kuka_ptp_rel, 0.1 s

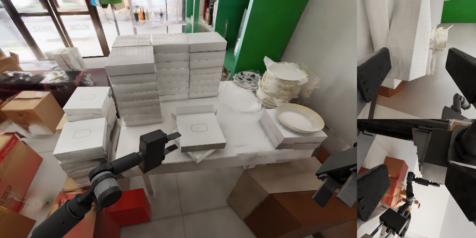R joints 139 -55 75 76 135 -125 15, 272 -340 250, -59 78 -20, -28 3 96, 59. L joints -91 -92 140 -106 1 33 -90, 551 12 99, 62 -74 -26, 17 -19 97, 61. Torso joints 503. Base. Head 0 44. Camera 146 -2 614, 72 0 -69, 0 -100 0

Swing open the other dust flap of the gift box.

R: GRIP(60.1)
L: PTP_REL {A1 0.08, A2 0.25, A3 0.06, A4 -0.82, A5 0.04, A6 0.55, A7 -0.11}
L: GRIP(61.2)
